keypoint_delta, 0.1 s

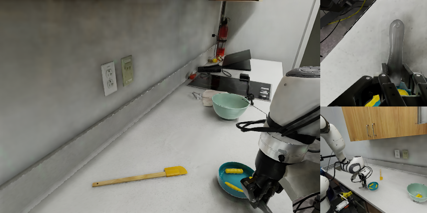R 257 446 330, -1 100 0, -96 -1 -29, 27. Camera 482, 1 47 88, 100 -1 0

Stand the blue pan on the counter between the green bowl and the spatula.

R479486547477500492529501507
